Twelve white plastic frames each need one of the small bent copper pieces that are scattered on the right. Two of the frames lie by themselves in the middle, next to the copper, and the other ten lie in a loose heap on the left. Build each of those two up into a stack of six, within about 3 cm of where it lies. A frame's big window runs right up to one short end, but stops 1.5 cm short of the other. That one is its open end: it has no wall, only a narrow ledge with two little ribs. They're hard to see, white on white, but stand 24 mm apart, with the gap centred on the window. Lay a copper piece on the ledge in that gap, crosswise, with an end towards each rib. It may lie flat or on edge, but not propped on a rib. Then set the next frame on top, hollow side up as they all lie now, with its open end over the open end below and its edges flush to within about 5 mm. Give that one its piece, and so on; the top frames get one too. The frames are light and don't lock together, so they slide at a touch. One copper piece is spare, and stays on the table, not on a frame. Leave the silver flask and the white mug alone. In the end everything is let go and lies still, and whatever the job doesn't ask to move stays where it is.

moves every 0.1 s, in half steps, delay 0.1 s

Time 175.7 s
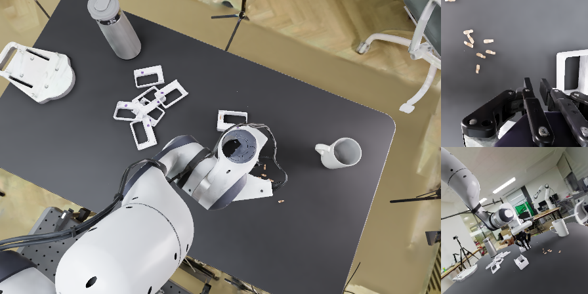C579 R516726278503600501401503490019e454584214

R577512516499516508500
R581518517499518508500
R587522518499518506500
R573520516499516506500
R556534514499516506500
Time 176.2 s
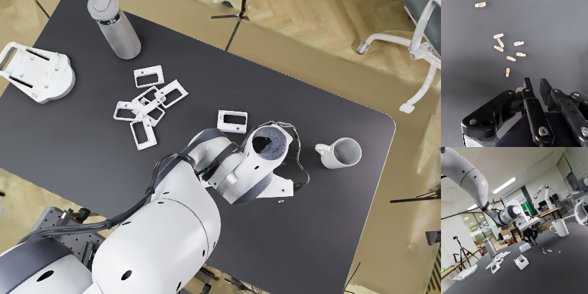C579 R531727280503600501400503498019e461589217

R542542514499514506500
R534546513499514506500
R530544512499514506500
R526536511499514506500
R521530509499512506500
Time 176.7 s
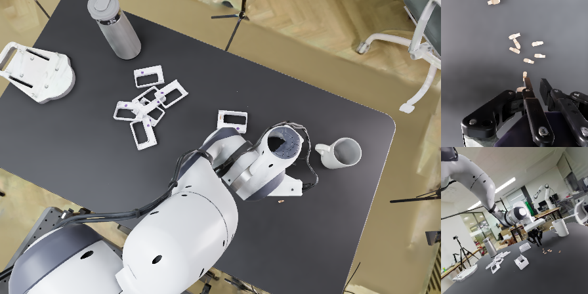C579 R536734281502600500400502502019e466595220

R515526508499512506500
R511524509499510504500
R509524507501510504500
R509518505501510504500
R509518505501508504500
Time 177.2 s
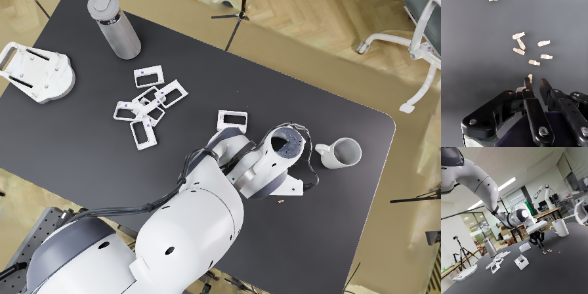C579 R537738281501600500400501504019e468598221

R509518507501508504500
R509514507501508504500
R509512507500508502500
R507508507500508502500
R507506507500508502500
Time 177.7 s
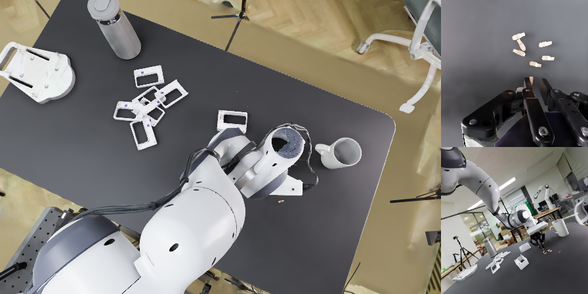C579 R537739281501600500400501504019e469600222

R507504507502508502500
R507504507502508502500
R507504505500506502500
R505504503
R502504502
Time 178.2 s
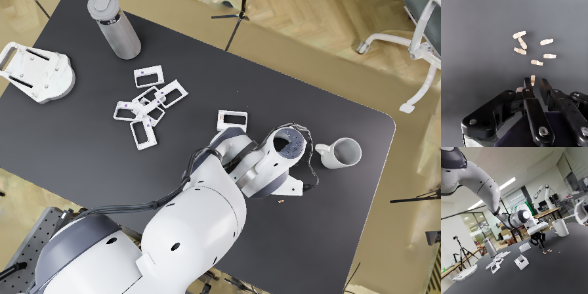C579 R538740282500600501400500507019e469600222

hold
hold
R496498499
R496496499
R498496498
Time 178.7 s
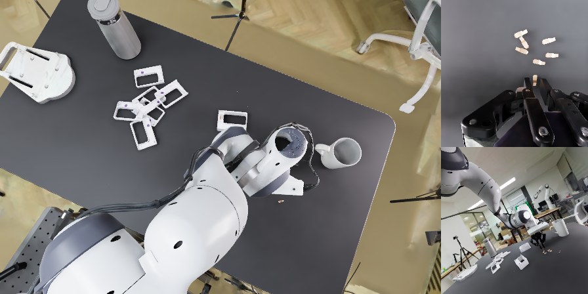C579 R539740282500600500400500507019e470601222

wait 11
R498498500500498500500
R500500500500496500500
R500502500
R500504500
R500506500
R500506500
R500508500
R500508500
R500510500
R500510498
R502512498
R502512498
R502514498
R502514498
R502514498
R502514500
R502514500
R502514500
R502510500
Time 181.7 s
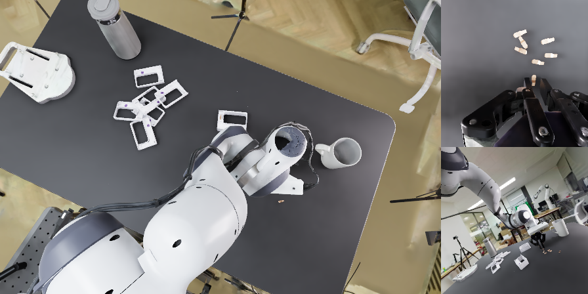C579 R538741282499600500400499506019e469601223

R504506501
R506502503
R506500503
R506500503
R506500503
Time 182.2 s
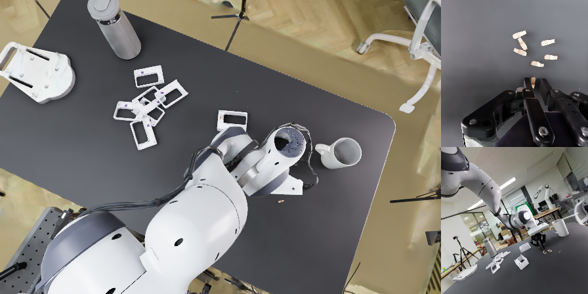C579 R538742282499600500400499505019e470602223

R504502501
R504500501
hold
R502502500
hold
R500502500500500500480
R500502500500500500480
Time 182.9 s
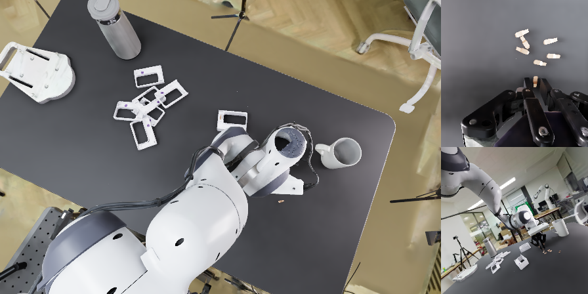C579 R539742282500600500400500506016e470602223

R500502500500500500483
R500502500500500500493
R498502500500500500495
R498502500500500500495
R498502500500500500495
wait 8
R498494500
R498486500
R498468500500510502495
R498450500500520502495
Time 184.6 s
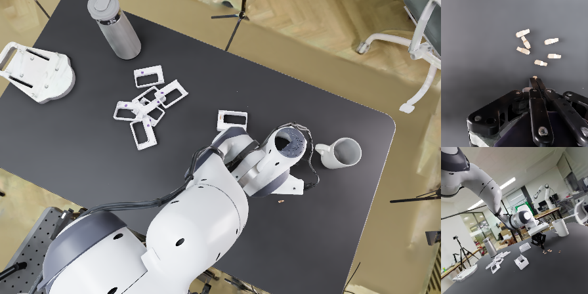C579 R539742282500600500400500506004e470601223

R492426501500534502495
R484406500500544502495
R460406499500550502495
R437414499499554504495
R413434498499556504495
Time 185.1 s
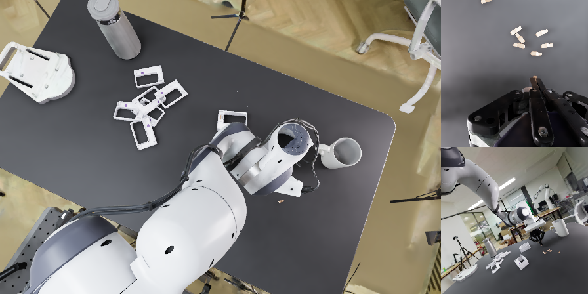C579 R539733284501600502404501529004e466597222

R400452496497556505495
R398462494497558505495
R400468492498558502495
R404470493500558500495
R406470493500558500495
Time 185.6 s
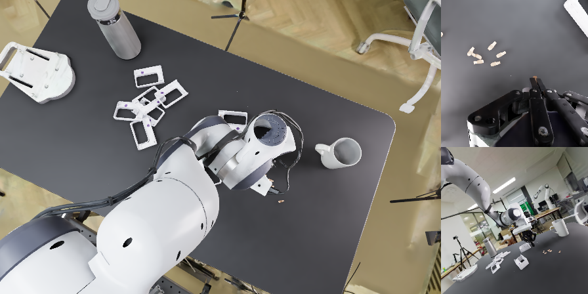C579 R523730286500600500419500558004e458591223

R408470492502558500495
R408470494502558500495
R408470494502558500495
R408470494502558500495
R408470494502558500495
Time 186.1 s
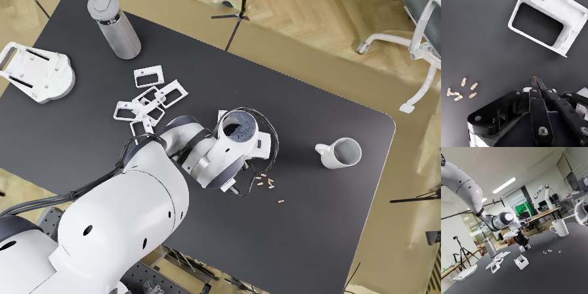C579 R508730288500600500442501582004e450587224

R414472494502556502495
R434472491502544502495
R444476490502538502495
R454478488502534500495
R456480490502530502495
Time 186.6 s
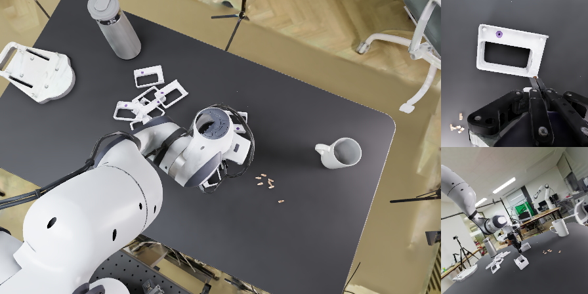C579 R497730289501600500465501594004e444585224

R464480491502524502495
R472484490502516502495
R482488488502512502495
R486488488502508502495
R488490489500508502495
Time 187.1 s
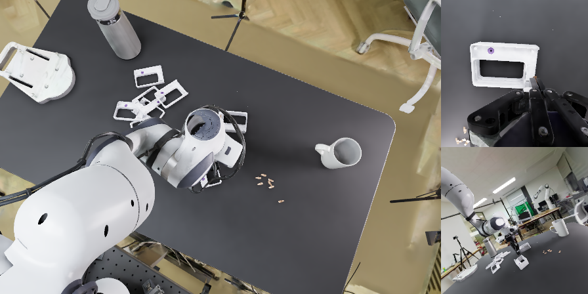C579 R493731289501600500472500596004e443584224

R491492491500506502495
R491494493500506502495
R491496495
R491498495
R494498497502506500495
R494498497
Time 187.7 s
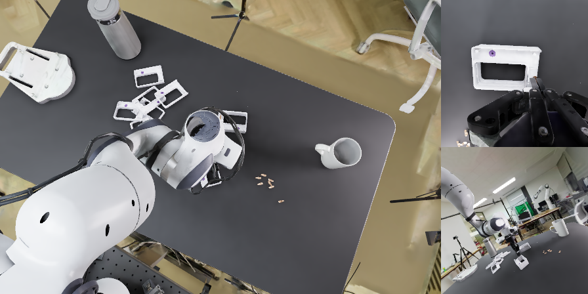C579 R493732288501600500472501596004e443584224

R492496497
R491494495500506502495
R492492497500506502495
R494490497500506502495
R494490497500506502495
R494490497500506502495
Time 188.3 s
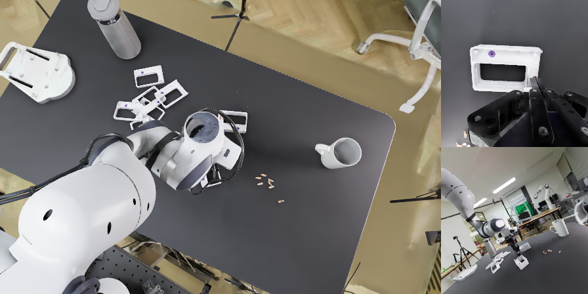C579 R493733288501600500472500596004e443585225

R494490497
R494490497
R495490495
R495492495
R495492493
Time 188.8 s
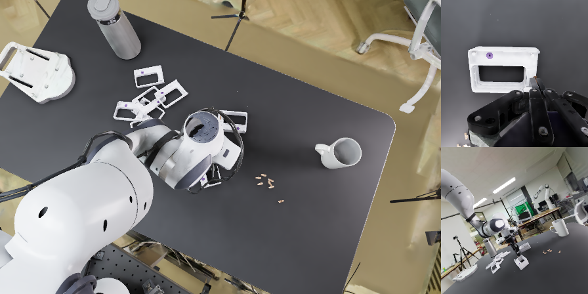C579 R493733289501600500475500597004e442585225

R495492495
R497494496
R498496498
hold
hold
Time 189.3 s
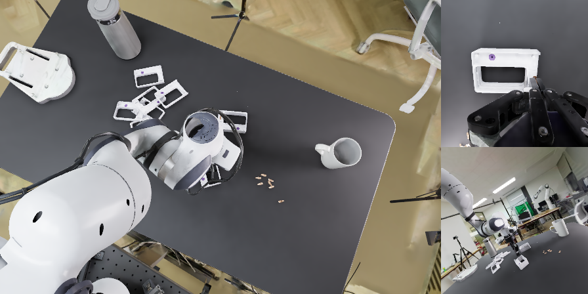C579 R492732288500600500475500597004e442584224

hold
R502502500500500500514
R502502502500500500508
R502502502500500500508
hold
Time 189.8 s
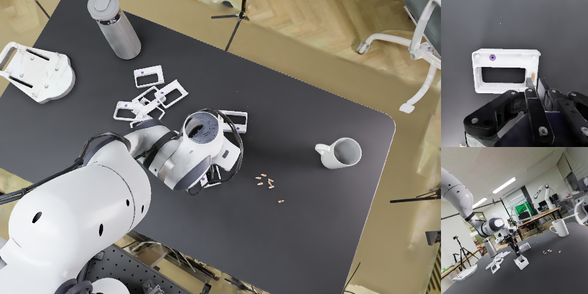C579 R492732288500600500475500597013e442584224

hold
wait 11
R502494502
R502486502
R495470511500496500524
R488454518498494502524
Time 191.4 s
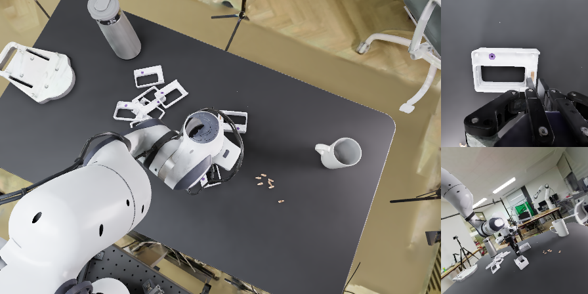C579 R492731289500600500475500597016e441584224

R473456540498488502521
R458460562497484505513
R448472578497480505500
R445484584495480505500
R449494588494480503500
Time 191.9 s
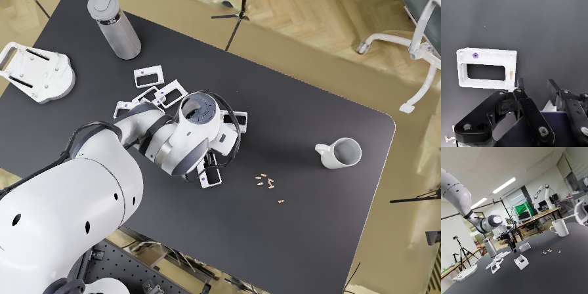C579 R486724299496600499468499595038e440584225

R454504589494480503500
R469510567494484501500
R471512569494486503500
R469512571494484503500
R463510584494482503500
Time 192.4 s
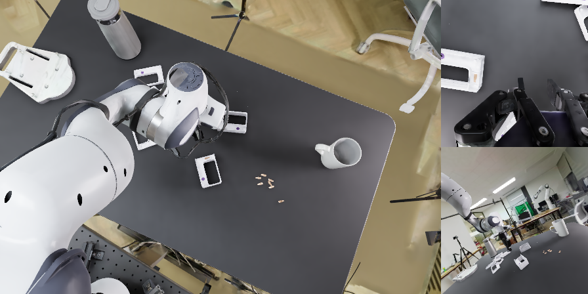C579 R478724312493600497460500591038e439587230

R471508569496484501500
R467510571496484503500
R466510575494482503500
R463508584494480503500
R471508571496484503500
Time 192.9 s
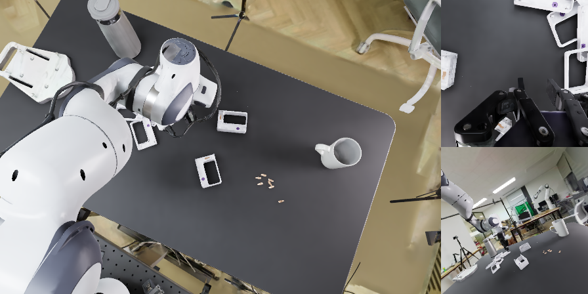C579 R471724325490599495452500588038e439593237

R470510575496482503500
R468510577496482503500
R465510582496480503500
R471510571496482503500
R474512564496484501500
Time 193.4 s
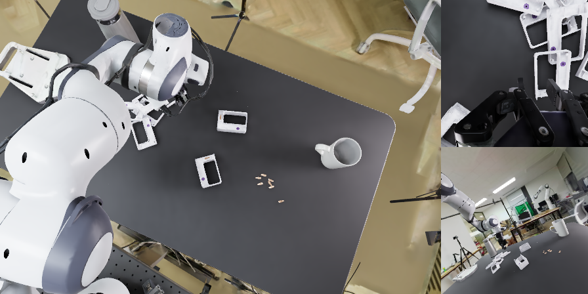C579 R465724336487599493446499584038e439599242

R480514557498486500500
R483512551498486500500
R484512547498488500500
R487510538498488498500
R490510534498490498500
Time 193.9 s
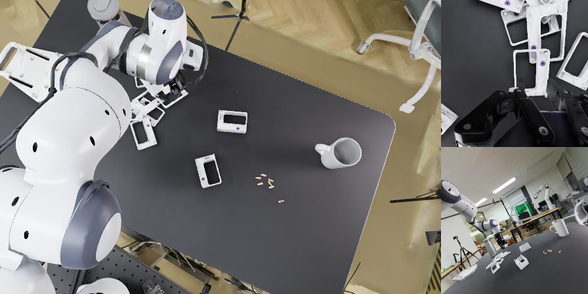C579 R461725345485598491441499581038e439607247

R492512529498490498500
R491516525500490498500
R491518523500490498500
R491518521500492498500
R494514517498492498500
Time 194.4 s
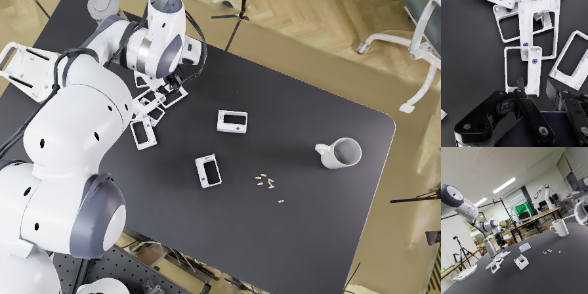C579 R459726348485598491439498579038e439610250

R496510513497494496500
R497508510499494496500
R497506508499494496500
R497504506499494496500
R497504506499494496500
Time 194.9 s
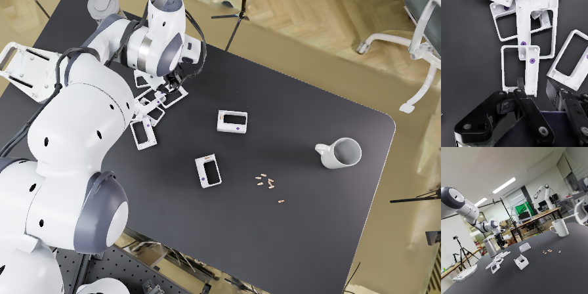C579 R459727349485598490438498579038e439612251

R497504505
R498504502
hold
hold
hold
